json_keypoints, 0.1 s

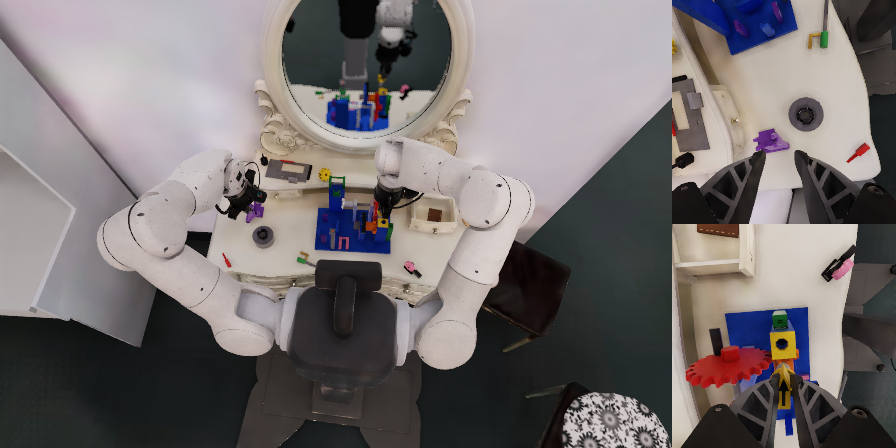R 408 -98 201, -1 3 -100, -100 8 2, 10. L 387 290 230, 19 -10 -98, -94 28 -21, 26. Camera -199 12 1242, 47 2 -88, 6 -100 1
{"right": {"points": [409.1, -101.8, 321.2, 422.3, -99.5, 201.0, 392.8, -97.2, 201.5]}, "left": {"points": [363.9, 301.8, 347.6, 365.9, 296.3, 225.6, 408.6, 283.6, 235.4]}}

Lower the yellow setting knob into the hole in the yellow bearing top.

{"right": {"points": [409.6, -105.2, 317.0, 416.9, -103.5, 196.9, 397.0, -102.4, 197.3]}, "left": {"points": [363.9, 301.8, 347.5, 365.7, 296.4, 225.5, 408.9, 283.6, 235.4]}}
